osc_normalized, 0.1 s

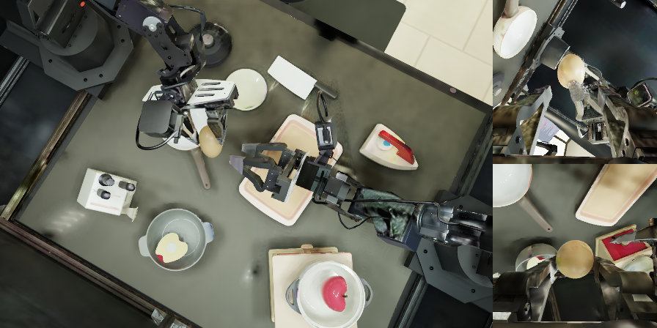R 72 -88 171, 43 48 -77, -38 86 33, 41. L 69 -23 178, 6 -99 -13, 57 -8 82, 53. Camera 152 34 773, -12 -7 -99, -48 88 0

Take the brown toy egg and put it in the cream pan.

[-0.021, -0.049, -0.064, -0.051, -0.014, -0.016, 0.01, -0.004, 0.043, 0.014, 0.000, 0.000, 0.000, -0.98]
